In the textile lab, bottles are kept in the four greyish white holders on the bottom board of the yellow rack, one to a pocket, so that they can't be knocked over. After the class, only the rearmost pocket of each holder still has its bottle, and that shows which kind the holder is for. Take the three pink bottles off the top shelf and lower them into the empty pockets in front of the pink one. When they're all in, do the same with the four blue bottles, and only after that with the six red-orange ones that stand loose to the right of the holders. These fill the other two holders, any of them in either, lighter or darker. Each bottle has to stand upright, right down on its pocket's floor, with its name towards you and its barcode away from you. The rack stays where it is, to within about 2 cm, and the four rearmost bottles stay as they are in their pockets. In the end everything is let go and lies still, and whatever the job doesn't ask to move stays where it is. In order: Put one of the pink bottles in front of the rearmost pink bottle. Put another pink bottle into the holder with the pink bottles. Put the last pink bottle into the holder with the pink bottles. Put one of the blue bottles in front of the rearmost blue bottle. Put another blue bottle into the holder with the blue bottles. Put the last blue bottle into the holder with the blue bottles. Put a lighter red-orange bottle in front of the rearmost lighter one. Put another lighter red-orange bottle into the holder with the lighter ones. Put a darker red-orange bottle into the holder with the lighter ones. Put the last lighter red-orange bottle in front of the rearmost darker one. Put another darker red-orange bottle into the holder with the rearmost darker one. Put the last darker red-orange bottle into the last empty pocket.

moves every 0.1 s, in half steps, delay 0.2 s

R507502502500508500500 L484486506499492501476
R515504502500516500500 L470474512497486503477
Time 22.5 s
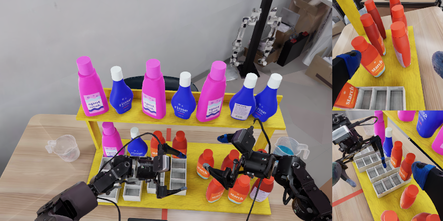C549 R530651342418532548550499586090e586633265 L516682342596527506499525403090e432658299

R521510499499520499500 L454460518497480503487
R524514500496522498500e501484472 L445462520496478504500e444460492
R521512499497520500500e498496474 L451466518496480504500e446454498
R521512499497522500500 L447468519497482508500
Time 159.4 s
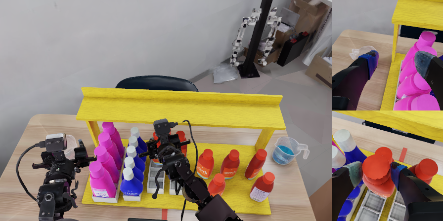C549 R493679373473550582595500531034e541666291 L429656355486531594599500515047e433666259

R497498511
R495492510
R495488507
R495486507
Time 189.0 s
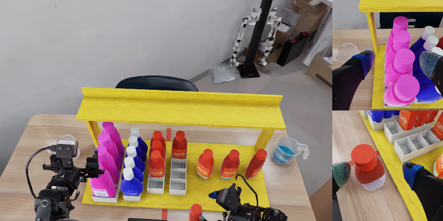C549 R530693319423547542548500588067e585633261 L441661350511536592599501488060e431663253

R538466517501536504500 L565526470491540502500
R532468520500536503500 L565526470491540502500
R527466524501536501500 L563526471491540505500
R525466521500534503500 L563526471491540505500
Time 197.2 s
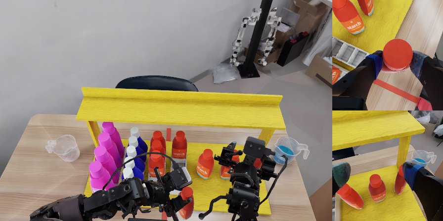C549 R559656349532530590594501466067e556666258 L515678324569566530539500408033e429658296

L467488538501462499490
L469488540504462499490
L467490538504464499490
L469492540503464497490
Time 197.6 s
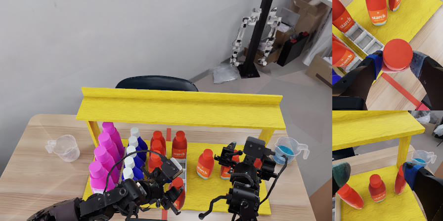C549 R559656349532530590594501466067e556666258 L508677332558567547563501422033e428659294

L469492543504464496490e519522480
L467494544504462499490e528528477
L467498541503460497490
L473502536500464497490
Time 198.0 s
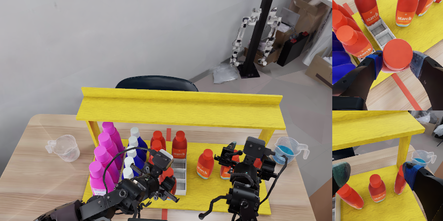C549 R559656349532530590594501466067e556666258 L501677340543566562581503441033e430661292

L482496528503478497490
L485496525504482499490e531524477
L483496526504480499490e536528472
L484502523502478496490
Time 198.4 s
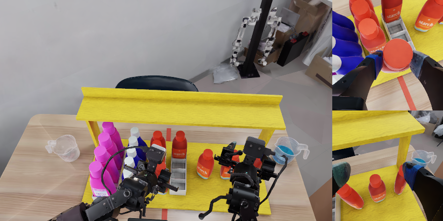C549 R559656349532530590594501466067e556666258 L496678345530567568591502458033e433663290

L491506514500484497490
L488500517504486499490e528516480
L491498514504488499490e534518474
L494502511500488497490
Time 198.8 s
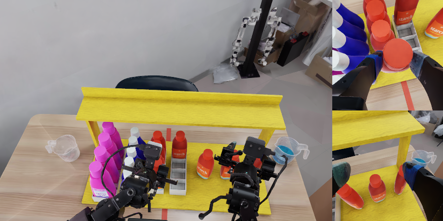C549 R559656349532530590594501466067e556666258 L492679349521566572595502470033e438667287

L494506508499490499490
L489498515504490499490e529512479
L491496514504492499490e534514474
L498496504502494496490
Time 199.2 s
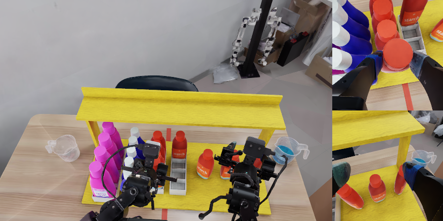C549 R559656349532530590594501466067e556666258 L491681350517567572597502476033e442669284

L503496500
L500492503
L500492506
L500492506
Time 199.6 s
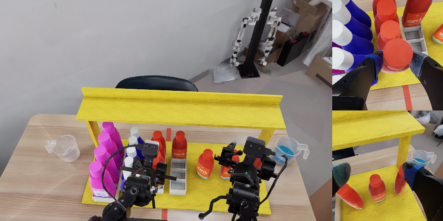C549 R559656349532530590594501466067e556666258 L490682351515567573598501479033e446671280

L498492504
L498494504
L500496503
hold
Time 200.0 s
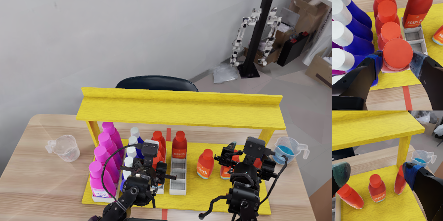C549 R559656349532530590594501466067e556666258 L490681352514566574598501480033e446671280

hold
hold
L499504501
L499508501503498500490
L497524500
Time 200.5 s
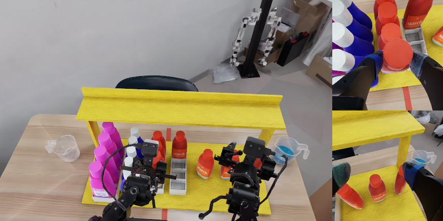C549 R559656349532530590594501466067e556666258 L490681352514566574598501480033e446671280

L499536496e514506471
L499538493e515506469
L500530494
L502524496
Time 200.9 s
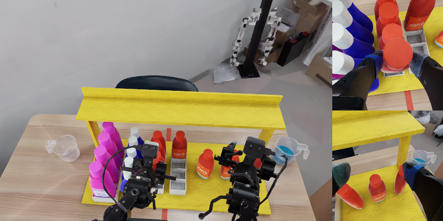C549 R559656349532530590594501466067e556666258 L490684353514563576598502480033e447672278

L500522497
L500522497
L500522497
L500520497
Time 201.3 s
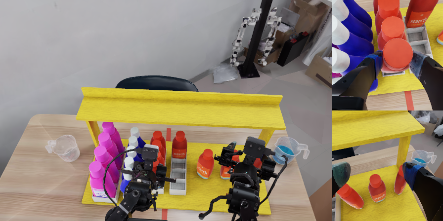C549 R559656349532530590594501466067e556666258 L490687353514564576598502481033e448672275

L500514497
L500510497
L500506497
L500506497
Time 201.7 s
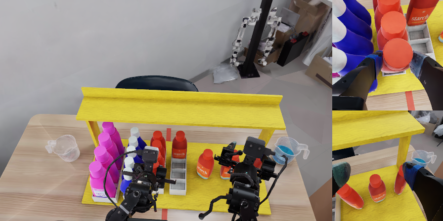C549 R559656349532530590594501466067e556666258 L490690353514564576598502481033e448672275

L502506496
L500506497
L501504499
hold
hold
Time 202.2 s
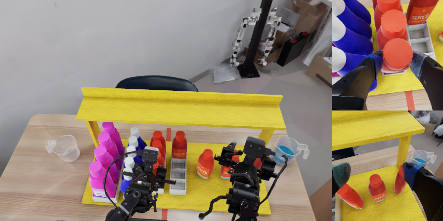C549 R559656349532530590594501466067e556666258 L490690353514564575598502481033e448672274

hold
R500500500500498500493 L500500500500500500517
R500500500500500500493 L500500500500500500517
L500500500500500500515
L500504497
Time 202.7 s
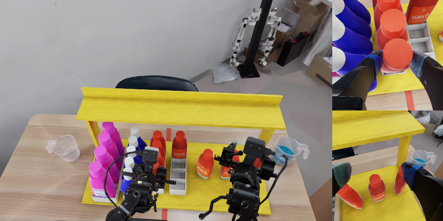C549 R559656349532530590594501466063e556666257 L490690353514564576598502481040e448672274

L500504497
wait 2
R483518502497498500500 L498482489
R469536504493496501500 L497462479503496500500
R453554505490494504500e448518497 L484446477507494499500
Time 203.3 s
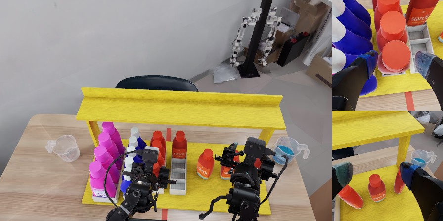C549 R559657349533530590594501466060e555667257 L490690353514564575598501481048e448672274

R453558505490496504500e435522495 L473450473507494499500
R449562506490496507500 L453460481508492500500e489498464
R449564504488496505500 L441472489508490500500e488496457
R449562504488496505500e456508497 L432482495507488499500
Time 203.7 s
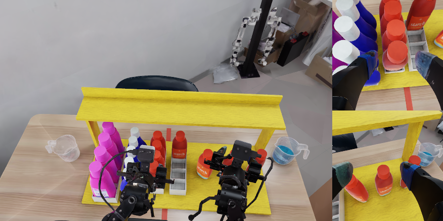C549 R552665351530535589595500468060e548669257 L487679349512560579599501484048e447672272

R449562504488496505500e456508500 L431482499510492499500
R447562505488496505500 L428484504510492502500
R449562504487494504500 L428486507510490502500e477490469
R450558505490494504500 L430484510510490502500e483490472
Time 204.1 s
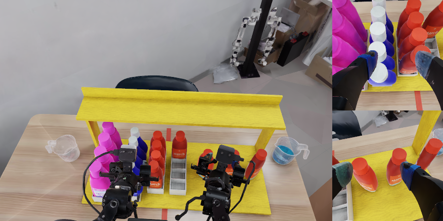C549 R543677352527542587595500470060e540671257 L474674349507554584600500491048e442671266

R452554507491496502500 L430486510510490499500
R470532506494498503500 L432484511510490502500
R486510505 L429482511510490502500
R498496504 L433476510510490502500
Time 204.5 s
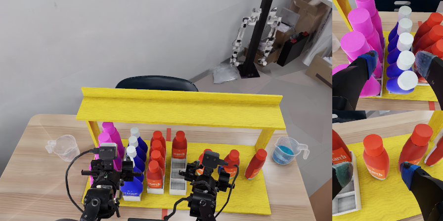C549 R534689352524549584596500472060e536671257 L461670351501548588600500498048e438669262

R497498503 L432474509510490502500
L435472506511492503500
L433470504510490505500
L460484501504494502500
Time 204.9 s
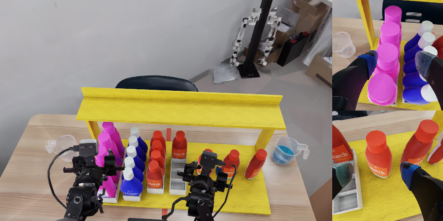C549 R534689352524550584596500473060e535671258 L448665353495541591600500505048e434667260

L466484501504496502500
L465484503504496502500
L457480504506494503500
L474490502
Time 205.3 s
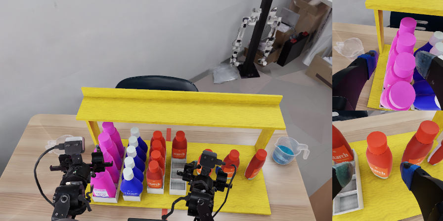C549 R533689353524549584596500473060e535671258 L439661354491537593600500509048e432665259

L479492501504496502500
L480494502
L480496502
L482496501501498501500
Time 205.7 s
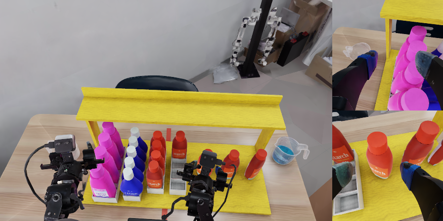C549 R533689353524549584596501473060e535671258 L435658354489534593599501512048e431665259

L483494502
L484496501501498501500
L484496501
L487496501503498500500
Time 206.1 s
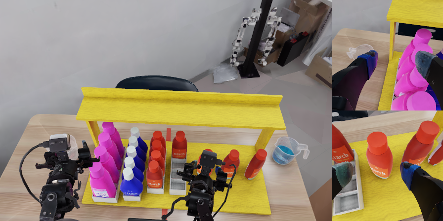C549 R533689353524549584596501473060e535671258 L431657355487532594599501513048e430664259

L493498501
hold
hold
hold
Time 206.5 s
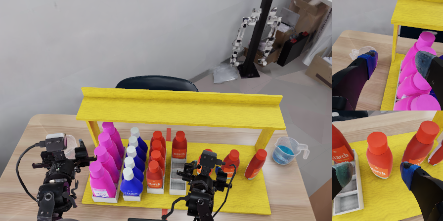C549 R533689353524549584596501473060e535671259 L429656355486531594599501515048e430664259

R506506521
R511512541
R511512541
R513510534
R510510529
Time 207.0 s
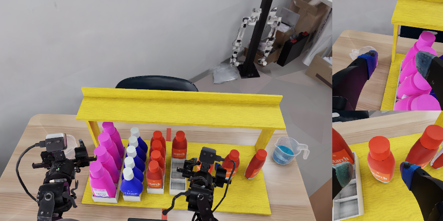C549 R534690357523549584596500473060e535672262 L429656355486531594599501515048e430664259

R510508526
R511506520e512500522
R509506516e515498519
R511504515
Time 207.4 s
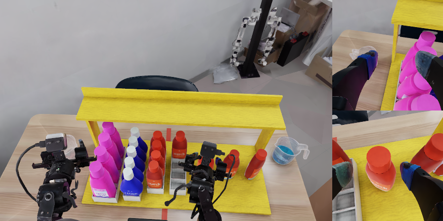C549 R535692363523549584596501473060e535672267 L429656355486531594599501515048e430664259

R506506516
R506506516
R507506513
R504502507
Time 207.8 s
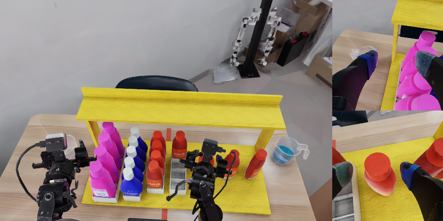C549 R536693365524549584596501473060e536672270 L429656355486531594599501515048e430664259

hold
hold
R504502499
R504502499
